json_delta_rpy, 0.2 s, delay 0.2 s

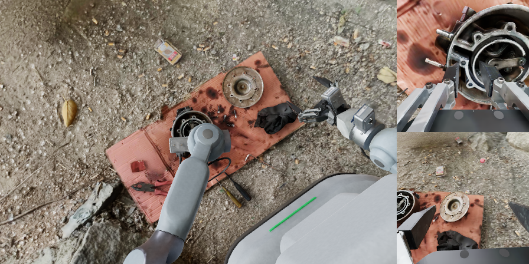R 308 -220 255, 82 10 -56, 12 -99 1, 101. L 369 100 55, 12 5 -99, 86 -51 8, 29. Camera 281 149 1283, 9 -7 -99, -58 -81 0

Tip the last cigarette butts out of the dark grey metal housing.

{"left": {"position": {"x": -1.5, "y": -2.4, "z": -0.4}, "rotation": {"roll": -0.9, "pitch": 0.0, "yaw": 4.7}, "grip": 0.27}}
